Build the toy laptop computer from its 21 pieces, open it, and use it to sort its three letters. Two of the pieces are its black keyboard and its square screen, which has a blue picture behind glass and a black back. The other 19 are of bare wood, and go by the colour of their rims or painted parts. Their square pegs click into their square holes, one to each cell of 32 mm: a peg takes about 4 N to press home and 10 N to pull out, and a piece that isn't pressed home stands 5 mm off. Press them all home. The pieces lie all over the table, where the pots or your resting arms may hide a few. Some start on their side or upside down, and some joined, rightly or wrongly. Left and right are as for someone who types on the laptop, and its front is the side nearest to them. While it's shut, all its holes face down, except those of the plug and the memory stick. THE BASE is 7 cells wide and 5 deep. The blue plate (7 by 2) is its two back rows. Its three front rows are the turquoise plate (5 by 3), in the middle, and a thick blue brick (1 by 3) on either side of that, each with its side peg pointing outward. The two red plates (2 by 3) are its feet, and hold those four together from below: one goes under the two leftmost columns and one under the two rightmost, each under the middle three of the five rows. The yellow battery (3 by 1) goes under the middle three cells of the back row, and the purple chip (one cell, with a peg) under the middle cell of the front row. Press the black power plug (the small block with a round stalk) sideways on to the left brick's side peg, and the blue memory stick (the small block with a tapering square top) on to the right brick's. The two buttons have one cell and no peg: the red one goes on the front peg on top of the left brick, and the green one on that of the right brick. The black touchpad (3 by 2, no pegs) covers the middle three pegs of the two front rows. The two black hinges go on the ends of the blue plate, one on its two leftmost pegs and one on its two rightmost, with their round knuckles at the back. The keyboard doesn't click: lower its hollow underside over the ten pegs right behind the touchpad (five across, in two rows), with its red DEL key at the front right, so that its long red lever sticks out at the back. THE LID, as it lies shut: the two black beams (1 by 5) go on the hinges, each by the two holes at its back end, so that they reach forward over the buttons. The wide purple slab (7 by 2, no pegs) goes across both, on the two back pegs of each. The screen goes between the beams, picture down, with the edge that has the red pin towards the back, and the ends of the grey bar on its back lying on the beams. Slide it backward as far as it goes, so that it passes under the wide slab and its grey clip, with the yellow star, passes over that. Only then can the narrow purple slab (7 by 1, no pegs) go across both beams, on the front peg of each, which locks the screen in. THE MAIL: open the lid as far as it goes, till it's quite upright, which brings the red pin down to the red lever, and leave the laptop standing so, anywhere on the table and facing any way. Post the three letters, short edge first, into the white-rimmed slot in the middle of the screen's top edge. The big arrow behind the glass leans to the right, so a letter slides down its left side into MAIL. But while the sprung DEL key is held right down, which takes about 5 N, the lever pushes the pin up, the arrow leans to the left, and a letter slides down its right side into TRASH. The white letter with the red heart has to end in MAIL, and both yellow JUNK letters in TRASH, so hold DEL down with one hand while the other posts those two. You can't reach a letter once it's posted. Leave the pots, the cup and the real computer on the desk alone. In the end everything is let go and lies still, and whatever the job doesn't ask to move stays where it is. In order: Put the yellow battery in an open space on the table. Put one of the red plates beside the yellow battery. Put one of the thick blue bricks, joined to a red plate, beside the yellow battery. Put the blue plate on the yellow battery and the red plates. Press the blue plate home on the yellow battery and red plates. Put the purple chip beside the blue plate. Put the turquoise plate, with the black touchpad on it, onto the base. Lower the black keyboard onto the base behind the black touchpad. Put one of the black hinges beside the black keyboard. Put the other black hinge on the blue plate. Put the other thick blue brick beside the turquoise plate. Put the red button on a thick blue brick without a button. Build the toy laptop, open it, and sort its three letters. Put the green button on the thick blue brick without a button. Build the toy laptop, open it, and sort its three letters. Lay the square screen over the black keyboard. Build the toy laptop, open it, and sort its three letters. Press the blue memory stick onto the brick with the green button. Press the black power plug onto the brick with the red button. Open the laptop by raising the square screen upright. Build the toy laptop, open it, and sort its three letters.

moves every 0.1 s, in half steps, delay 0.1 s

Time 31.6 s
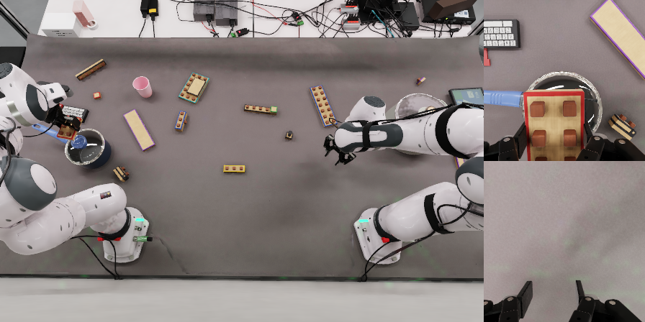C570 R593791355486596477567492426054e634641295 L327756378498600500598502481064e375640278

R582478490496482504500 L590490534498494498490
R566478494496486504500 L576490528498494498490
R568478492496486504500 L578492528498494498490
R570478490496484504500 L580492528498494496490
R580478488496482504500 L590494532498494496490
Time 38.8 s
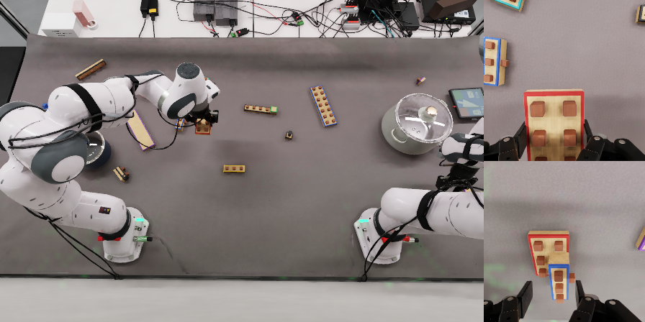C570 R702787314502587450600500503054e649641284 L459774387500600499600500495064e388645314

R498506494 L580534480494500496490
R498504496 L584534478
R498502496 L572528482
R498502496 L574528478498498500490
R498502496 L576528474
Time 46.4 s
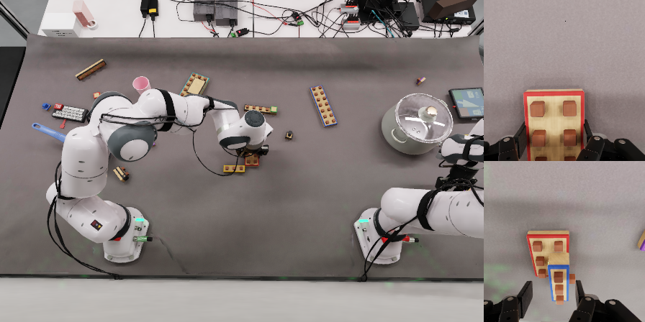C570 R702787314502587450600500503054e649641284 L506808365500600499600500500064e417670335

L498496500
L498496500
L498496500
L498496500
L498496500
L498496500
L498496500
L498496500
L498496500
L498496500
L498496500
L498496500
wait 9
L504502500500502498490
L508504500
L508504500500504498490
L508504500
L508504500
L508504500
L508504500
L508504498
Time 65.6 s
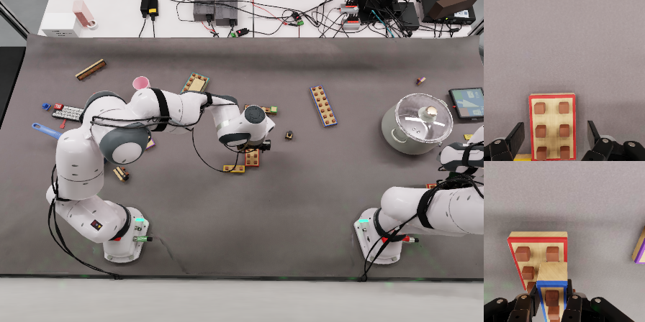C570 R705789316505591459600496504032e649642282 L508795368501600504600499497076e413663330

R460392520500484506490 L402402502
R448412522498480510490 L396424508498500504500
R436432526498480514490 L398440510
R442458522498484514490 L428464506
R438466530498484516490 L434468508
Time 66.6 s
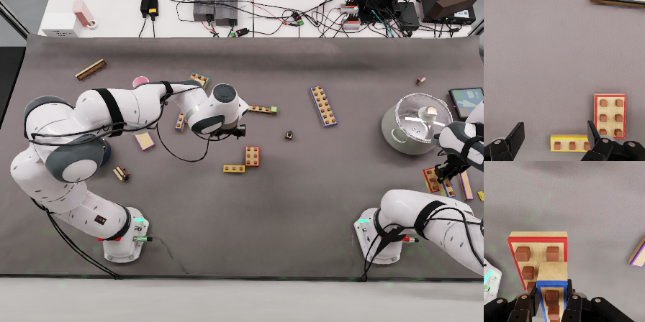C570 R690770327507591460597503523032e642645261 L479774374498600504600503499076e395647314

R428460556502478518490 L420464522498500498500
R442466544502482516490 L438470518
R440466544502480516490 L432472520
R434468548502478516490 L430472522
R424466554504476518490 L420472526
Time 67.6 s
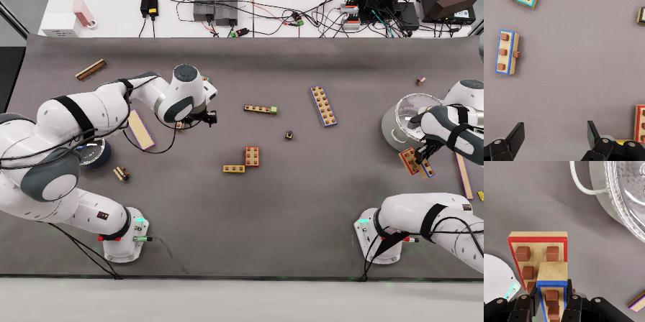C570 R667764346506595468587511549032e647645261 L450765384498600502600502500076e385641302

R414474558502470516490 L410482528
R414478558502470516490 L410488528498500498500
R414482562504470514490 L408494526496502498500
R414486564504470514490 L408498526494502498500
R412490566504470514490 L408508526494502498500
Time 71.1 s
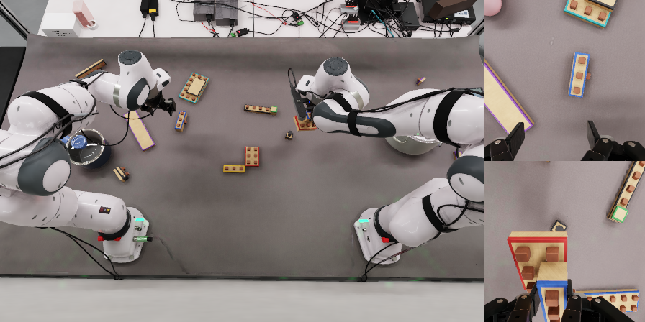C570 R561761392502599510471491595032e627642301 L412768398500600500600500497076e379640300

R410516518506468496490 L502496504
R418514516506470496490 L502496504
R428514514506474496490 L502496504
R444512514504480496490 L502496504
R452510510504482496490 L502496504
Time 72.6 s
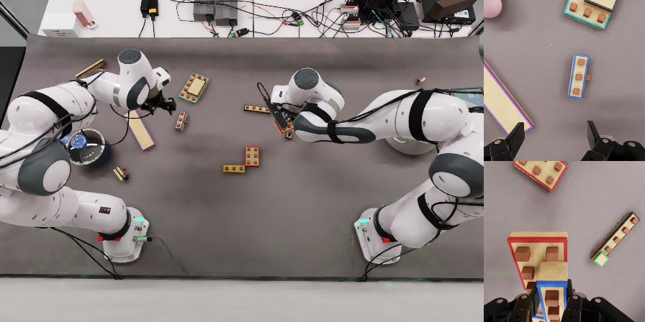C570 R543762391501598519447484583032e620644305 L412767399500600500600500497076e379640300

R482510506500494498490
R482510506500494498490
R482508506
R482508506
R482508506
R482508506
R482508506
R484508506
R488508506
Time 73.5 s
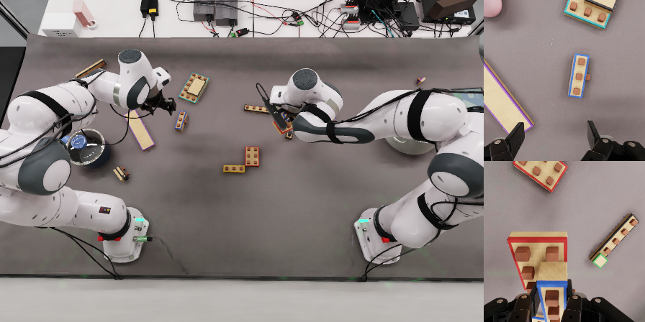C570 R541763391502598520445484582032e619644306 L412767398500600500600500497076e379640300

R494504506
R500502504
hold
R504496500
R504496500
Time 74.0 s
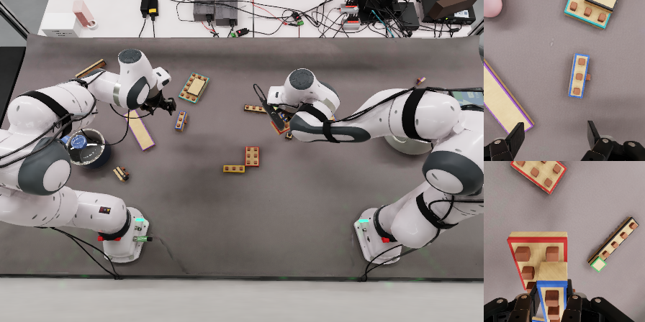C570 R540764392502598519444485582032e617645308 L412767398500600500600500497076e379640300

R504496500
R504496500
R504496500
R504496500
R504496500
R504498498
R476504500502492498490
R446510502504486498490
R418518502506480496490
R420520502504482498490
R414524500506480496490
R412524500508476496490
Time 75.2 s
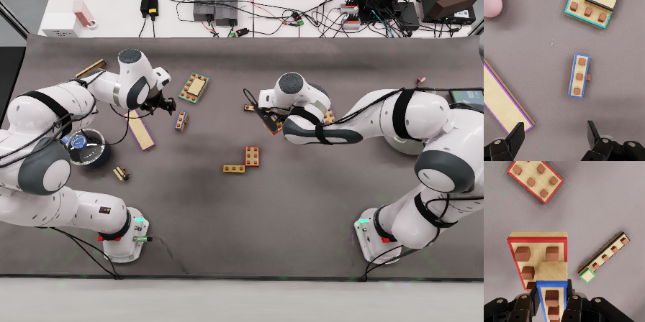C570 R529765392501597523435483575032e612647310 L411767398500600500600500497076e379640300

R404522496508472494490
R418518494506478496490
R416518492506476494490
R416518490508474492490
R416518488508474492490
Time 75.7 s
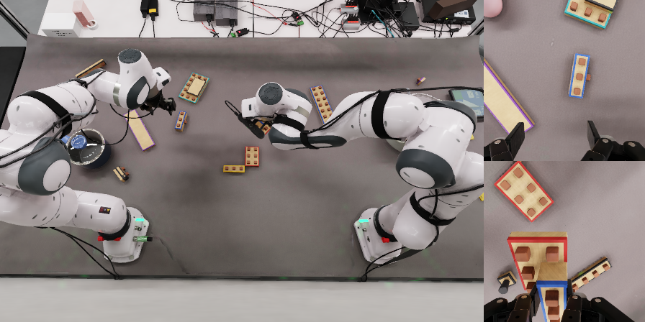C570 R514768391500596529423482562032e603652314 L411767398500600500600500497076e379640300

R412522482508474492490
R410524478508474490490
R414524480508474490490
R414524478508474488490
R414526476510474486490
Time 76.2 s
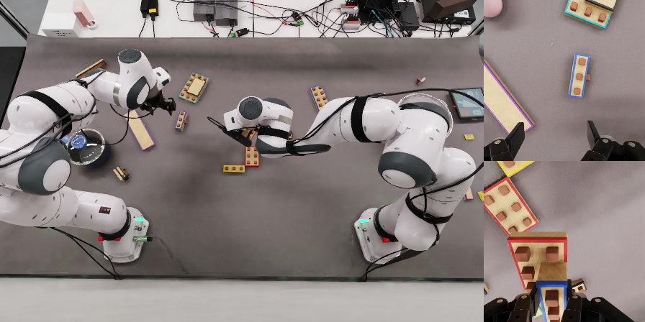C570 R498772386498594535413481545032e594658315 L411767398500600500600500497076e379640300

R418524476510476486490
R416528474508476486490
R416530472508476486490
R418530474508478486490
R420538470510478486490
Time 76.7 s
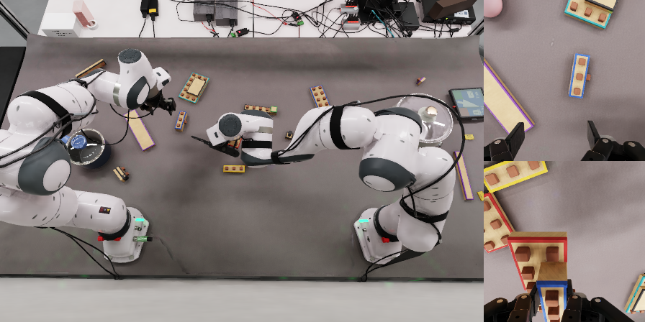C570 R482776381498591541405485528032e584665315 L411767398500600500600500497076e379640300

R422544468510478484490
R426546468508478484490
R436550468508478484490
R448548472506482484490
R462546474506484484490
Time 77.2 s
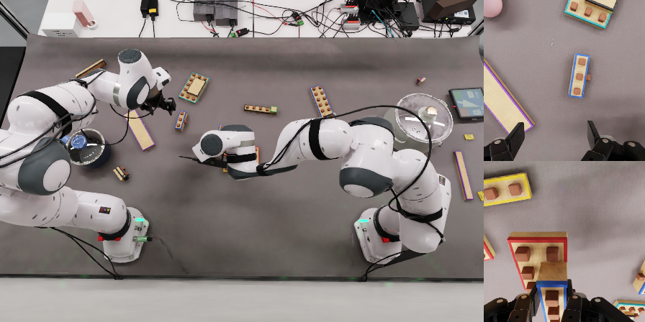C570 R469784374498589546401492513032e575675314 L411767398500600500600500497076e379640300

R472538480506488486490
R480532484504490488490
R488526486504492490490
R494520490502494490490
R498518492502496490490
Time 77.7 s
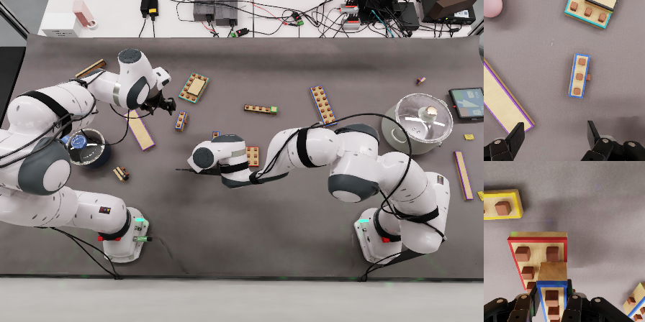C570 R465791370500587548400497505032e570681313 L411767398500600500600500497076e379640300

R498516492502496492490
R498512492502498494490
R498512494
R498512496502498496490
R498510498
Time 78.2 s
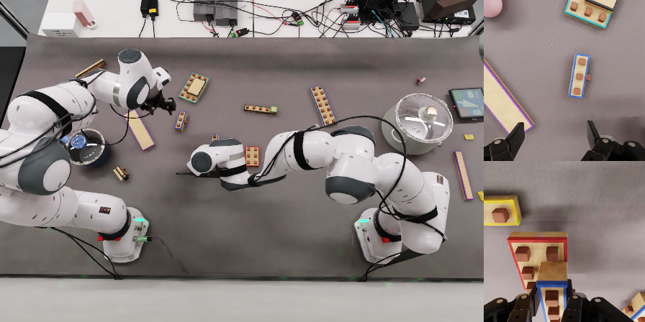C570 R464793369500587549400499502032e569683313 L411767398500600500600500497076e379640300

R498506498
R498504498
hold
hold
hold
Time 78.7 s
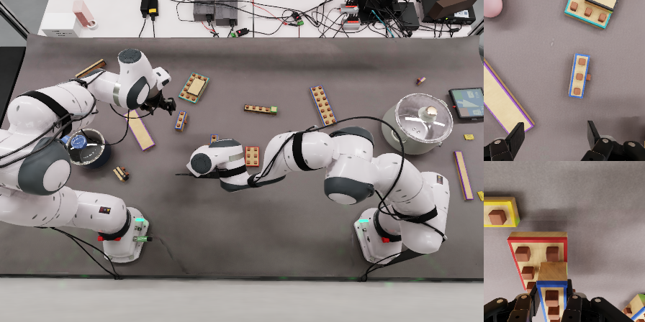C570 R463794369500587550400499501032e568684312 L411767398500600500600500497076e379640300

hold
hold
hold
hold
hold
hold
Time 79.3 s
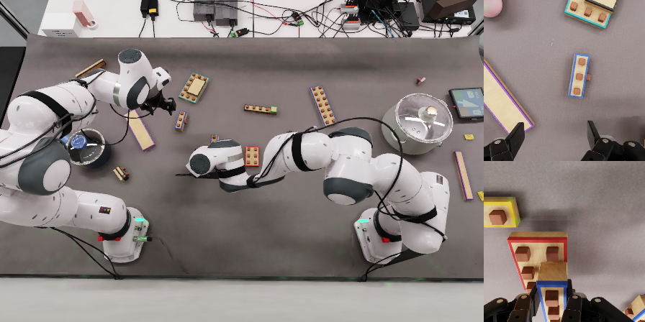C570 R463794369502587550400501502032e568685312 L412767398500600500600500497076e379640300

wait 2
R498508508
R496514514500502498490
R496514514
R496514512
R496512508
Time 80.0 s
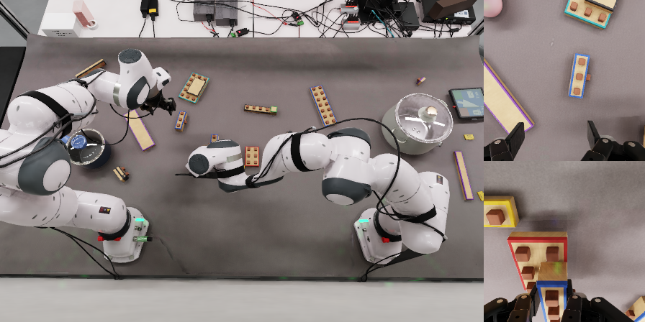C570 R463796370503586550400502502032e567686313 L412767398500600500600500497076e379640300

R498510506
R498508506
R500508506
R500508506
R500508506
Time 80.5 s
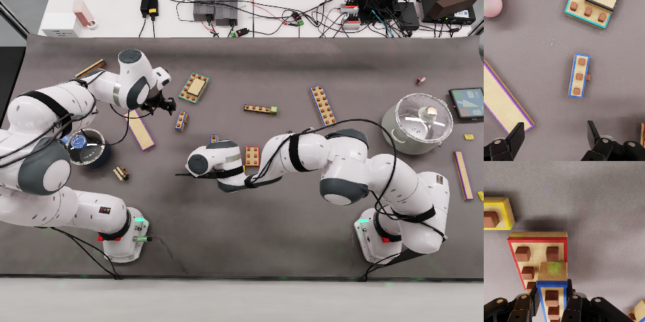C570 R463797370503586550400502503032e566688313 L412767398500600500600500497076e379640300

R500508506
R498508506
R498508506
R498508506
R500506506
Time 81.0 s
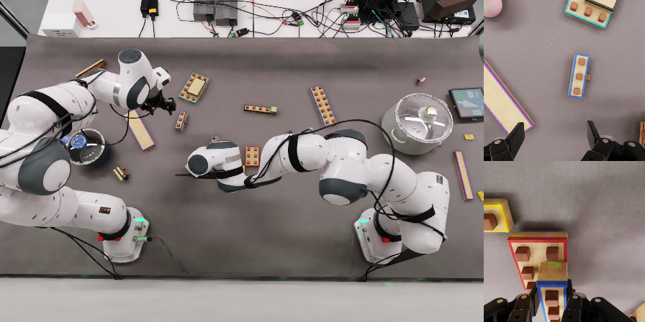C570 R463798370503587550400502503032e566689313 L412767398500600500600500497076e379640300

R500506506
R498506506
R498504506
R498504506
R498502506
R498502506
R498502506
R498502506
R498502504
R498502500
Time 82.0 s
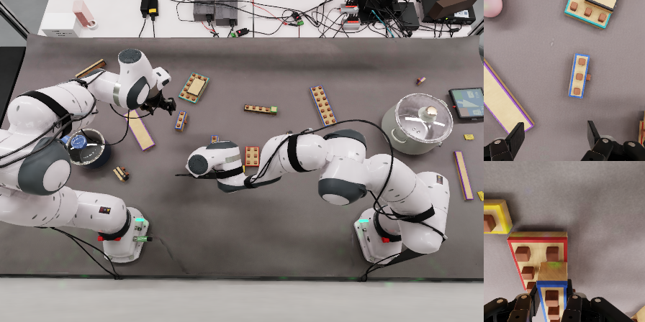C570 R463799370504587550400503503032e566690313 L412767398500600500600500497076e379640300

R498502498
R498500496
R498500494
R498500494
R498500492
R498500492
R498500492
R498500492
R498500492
R498500494
R500500494
R502500496
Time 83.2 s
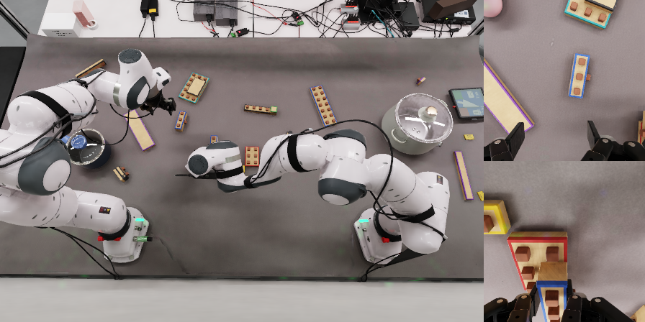C570 R462799370503587550400502502032e566690313 L412767398500600500600500497076e379640300

R502500496
hold
hold
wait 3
R504500500
R504500500
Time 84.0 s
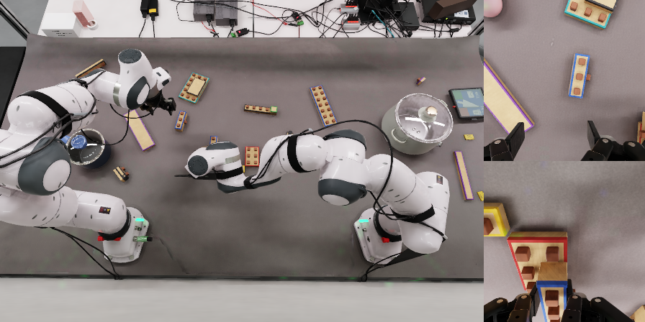C570 R462799369503587550400502503032e566690313 L412767398500600500600500497076e379640300

R504500502
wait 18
R498500498500500502490
R496500496502498502490
R498500496
hold
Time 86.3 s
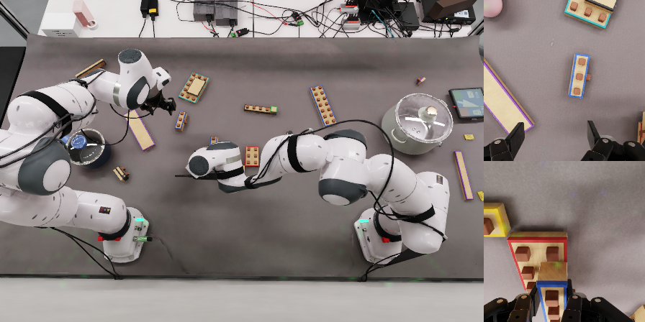C570 R462799369502586550400501502032e566689313 L412767398500600500600500497076e379640300

hold
hold
hold
hold
hold
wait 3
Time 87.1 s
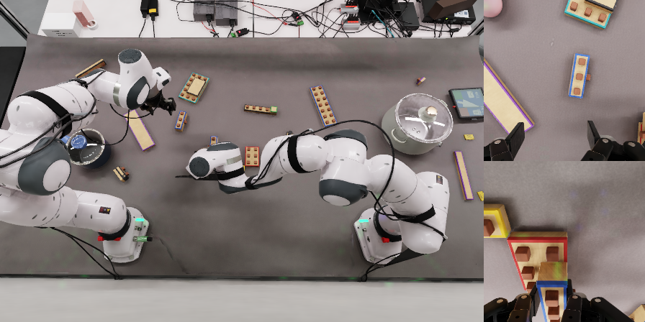C570 R462799369502586551400501502032e566689312 L412767398500600500600500497076e379640300

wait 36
R500500500500500502514
R500500500500500502512
R500500502500500500512
R502500500500500500507
hold
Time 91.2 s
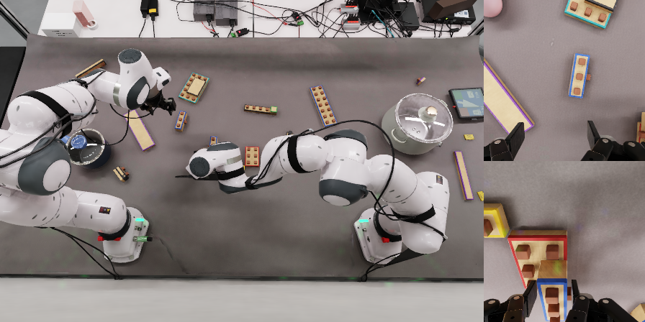C570 R462799369501586551400500502044e566688312 L412767398500600500600500497076e379640300

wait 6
R502474494
R502448488502500502500
R504450484500502502540
R510462478498504500540
R514484480498504498540
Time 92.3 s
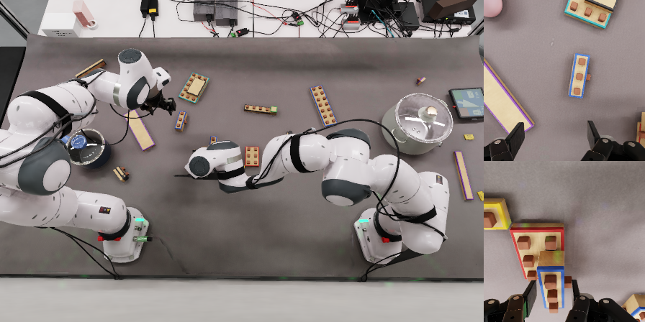C570 R461793368499586552400498501057e567686312 L412767398500600500600500497076e379640300

R514500484498504496532
R512506488498504496519
R508506492498504496508
R506502494
R506500494
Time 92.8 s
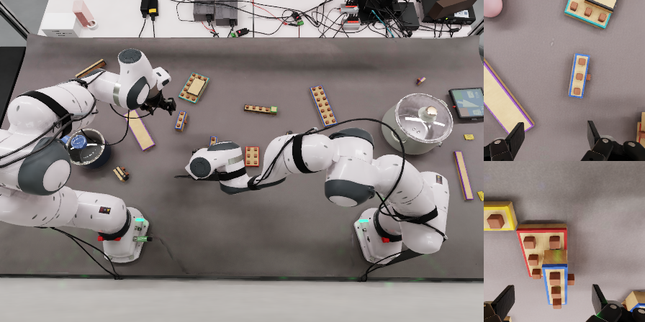C570 R462793367500586552400498502089e568684311 L412767398500600500600500497076e379640300

R506500494
R506500494
R506500494
R506500494
R504500494
R500500494
R498500496
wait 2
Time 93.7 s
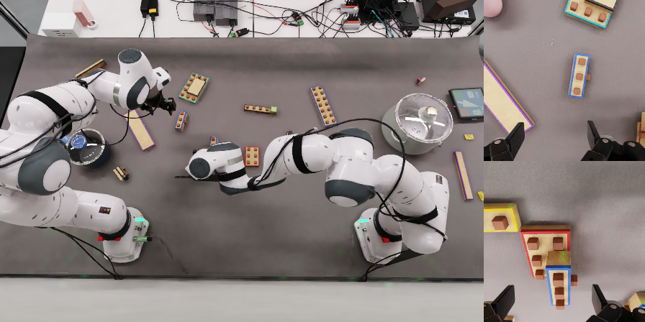C570 R463793366501586552400500503089e568683311 L412767398500600500600500497076e379640300

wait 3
R496500498
R496500498
hold
hold
R498504500
R498504502
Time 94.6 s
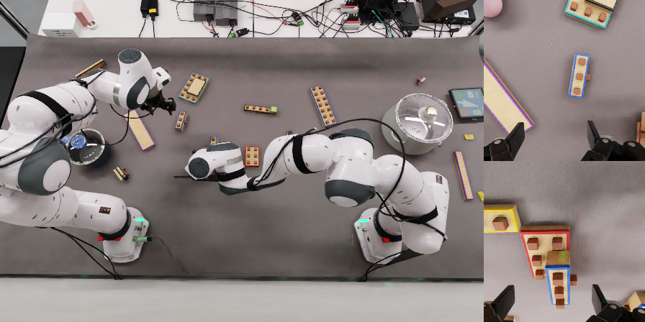C570 R463792366502586551400500504089e569683311 L412767398500600500600500497076e379640300

R534470504498506502500
R568434506496514504500
R592428516494526512500
R610432524492536516500
R614452530490540520500
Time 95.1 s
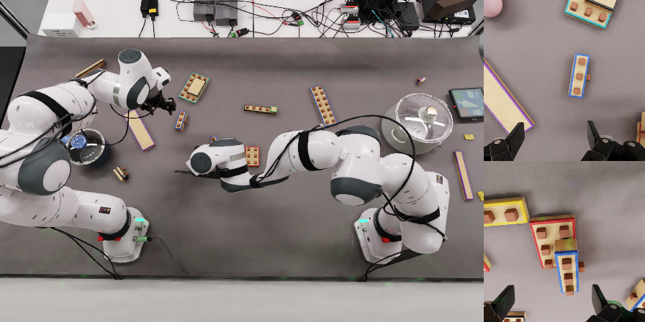C570 R470784369504587549401496515089e573677311 L412767398500600500600500497076e379640300

R610472532490542524500
R602486532490544526500
R598490532490544526500
R594492532490544526500
R592488532490544526500
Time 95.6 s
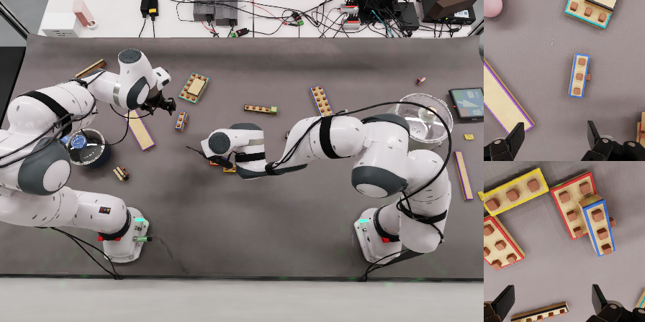C570 R486780376506590543411485543089e583665313 L412767398500600500600500497076e379640300

R592488534492546526500
R592488534492546526500
R590488534492546526500
R590490534492546526500
R588490534492546524500
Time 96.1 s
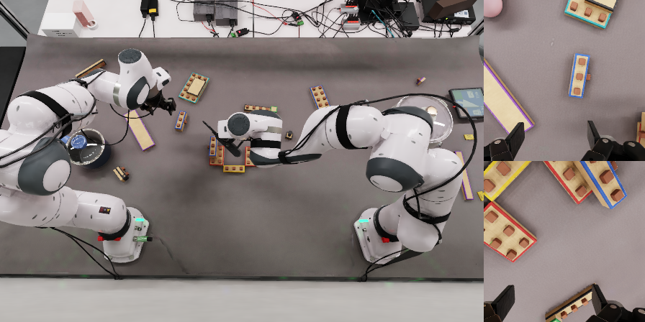C570 R501778384505593536431477569089e591659315 L412767398500600500600500497076e379640300

R588490534492546524500
R588490534494548524500
R586492534494548524500
R586492534494548522500
R586492534494548522500
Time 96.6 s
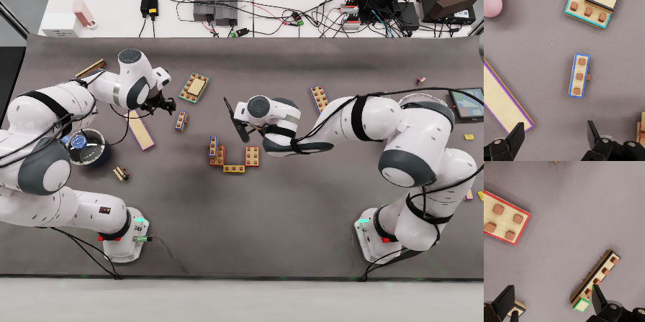C570 R515778391505595530459475588089e599655316 L412767398500600500600500497076e379640300

R586492536494548520500
R586492538494548520500
R584494538494548520500
R584494538496550520500
R584496538496550518500
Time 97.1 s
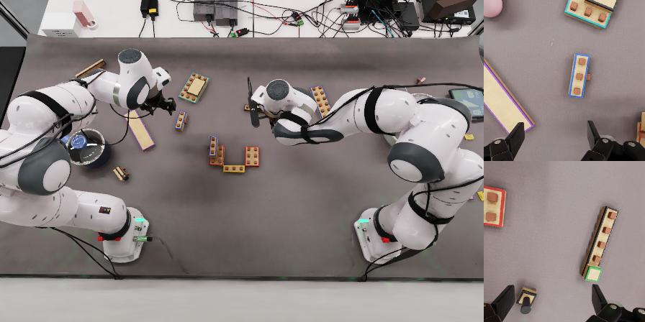C570 R530777399504597523491477597089e604653317 L412767398500600500600500497076e379640300

R584496538496550518500
R584496540496550516500
R584496542496550516500
R584498542496550516500
R584498542496552514500
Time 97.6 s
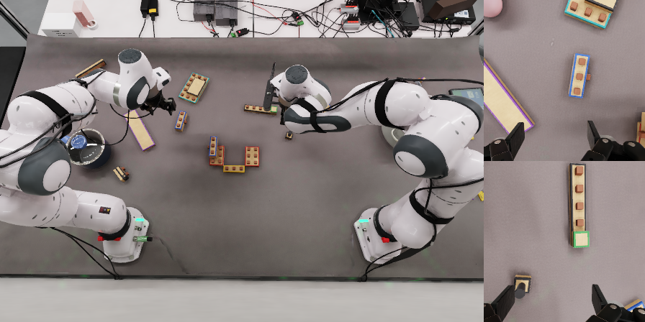C570 R544778407503598517524483596089e609652319 L412767398500600500600500497076e379640300

R586500542496552514500
R586500542496552512500
R588502540496552510500
R588506540496552508500
R588510540494552508500
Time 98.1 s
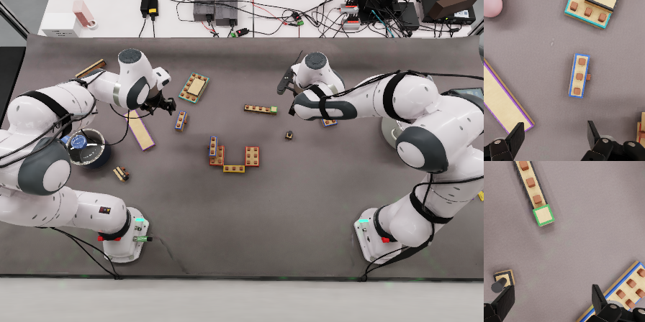C570 R559778416501599512554489583089e612652322 L412767398500600500600500497076e379640300

R588512540494552506500
R588518544492552504500
R588522546492552504500
R586528550492552502500
R586534554492552502500
